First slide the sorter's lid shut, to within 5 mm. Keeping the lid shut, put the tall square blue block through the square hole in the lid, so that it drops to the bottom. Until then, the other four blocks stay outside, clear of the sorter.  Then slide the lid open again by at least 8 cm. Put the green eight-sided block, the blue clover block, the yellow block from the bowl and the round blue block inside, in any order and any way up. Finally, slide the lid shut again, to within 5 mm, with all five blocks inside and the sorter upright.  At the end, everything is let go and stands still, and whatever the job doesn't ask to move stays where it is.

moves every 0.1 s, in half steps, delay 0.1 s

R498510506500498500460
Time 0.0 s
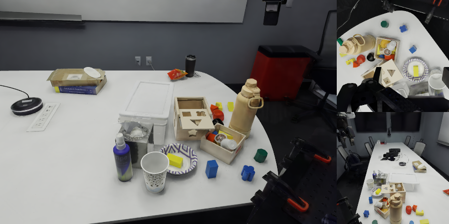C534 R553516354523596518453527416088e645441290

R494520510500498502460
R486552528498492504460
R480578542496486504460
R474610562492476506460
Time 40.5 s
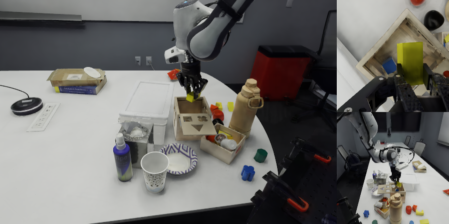C534 R532603433517597516575498434032e585463362

R494498488500496506490
R492496492500498506490
R492494492500498506490
R492494492500498506490
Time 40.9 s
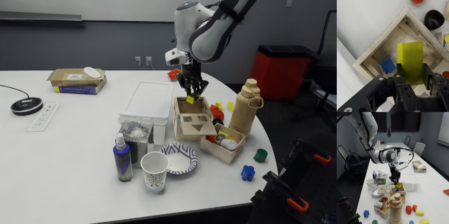C534 R532604432517597516576498435032e585463362

R494494492
R498494494
R502494496
R504494498
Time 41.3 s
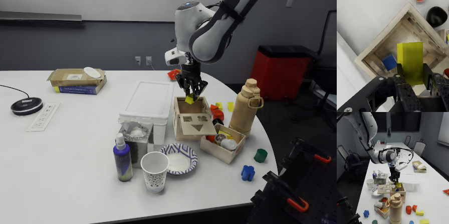C534 R530604432515598516576499436032e586463362

R502496498
hold
hold
hold
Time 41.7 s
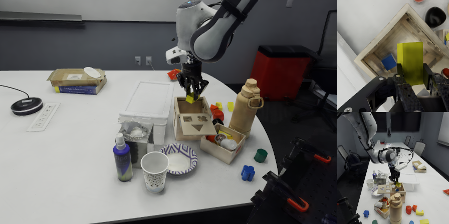C534 R531603431514598516576500436032e587462362

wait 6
R500518508
R500532516
R506566522
R510596530500502500490
R512620536
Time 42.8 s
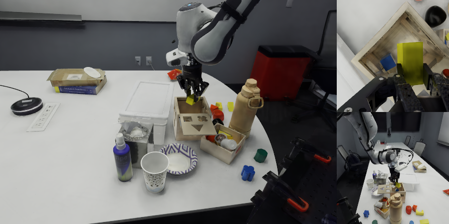C534 R532606431514598516577499436032e586464363

R510634538
R506628538
R502618536
R500590532
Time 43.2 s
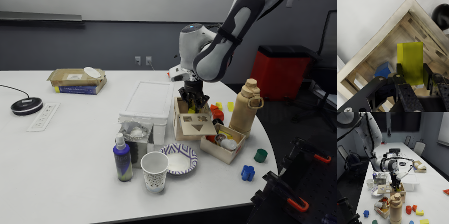C534 R535622433514598514577498436032e583474369

R498568526
R496540522504504500490
R496522520506504500490
R496512520506504500514
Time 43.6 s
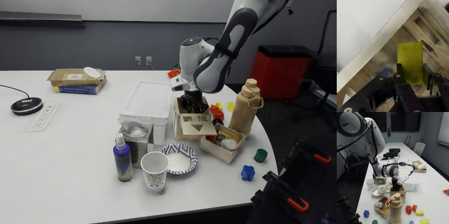C534 R536631435514598514577498436032e581481373

R496508518506502500507
R498510516504502500507
R498510514
R498510512
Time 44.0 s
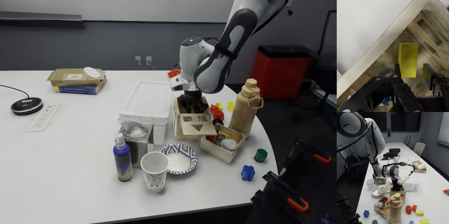C534 R535631436514598515576499436038e581481373

R498510508
R498508504
R496504500
hold
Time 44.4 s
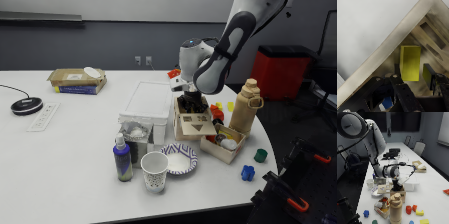C534 R535633437514598516576500435038e580483374

hold
hold
hold
hold
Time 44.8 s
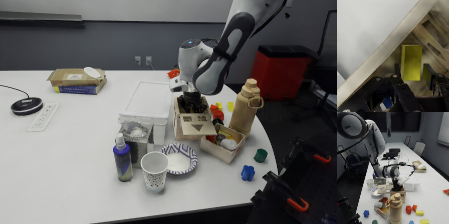C534 R535633437514598516576500435038e580482373

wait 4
R504484492
R506470484
R502436478
R498402472
R496382466
R498374460
R504388454496504496500
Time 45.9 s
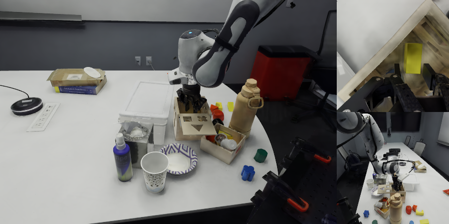C534 R532623437512597518576502436038e581476370

R512408452494508496500
R531422428494520496522
R547430404492532498522
R571440367494548496518
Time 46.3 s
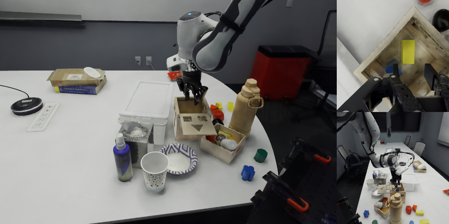C534 R532609434514597519574503432047e585466364

R591448335494560496509
R607458315496572496500
R618466309496580494500
R623480311498586494500
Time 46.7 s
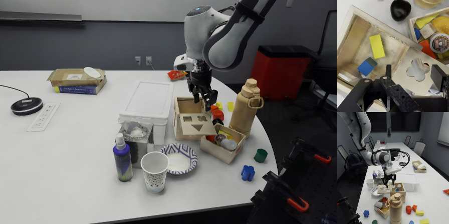C534 R542605415520597513551501414061e588456356

R623490315498588496500
R621516325498588496500
R617538335498586498500
R607572359498582498500
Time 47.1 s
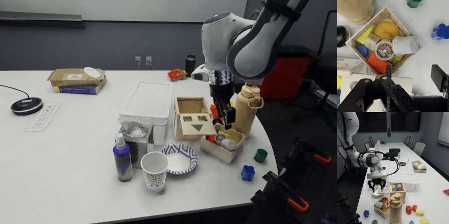C534 R558607390527596503511500401061e592449347

R599598379498578498500
R577610413498564498500
R558620440498552498500
R536600464498534498500
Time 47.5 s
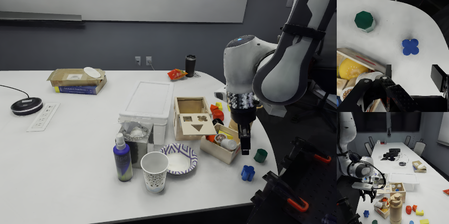C534 R572619373527596493475500403061e589452349

R522580480498524498500
R508550492500514498500
R500526498500508500500
R496512500
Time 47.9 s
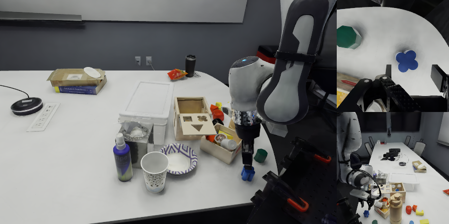C534 R576630370527596490464500407061e583460356

R496504498
hold
R500502496
R500502496
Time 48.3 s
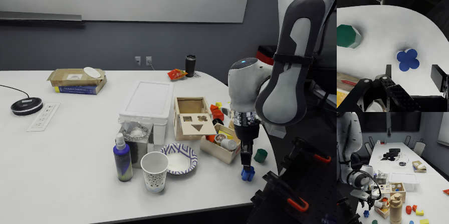C534 R576631370526596490463500407061e582461356

R500502496
hold
hold
hold
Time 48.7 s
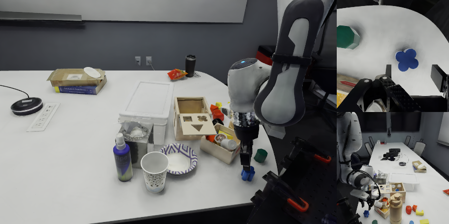C534 R575631370526596489462500408061e581461356

hold
hold
hold
R502510502
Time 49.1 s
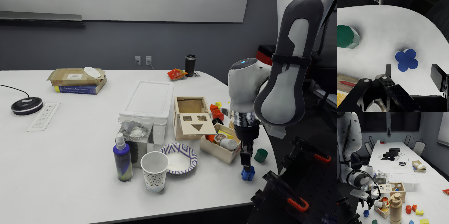C534 R576631369526596489462500407061e581461356

R506522504
R512542502
R518560502500498500500
R520560498
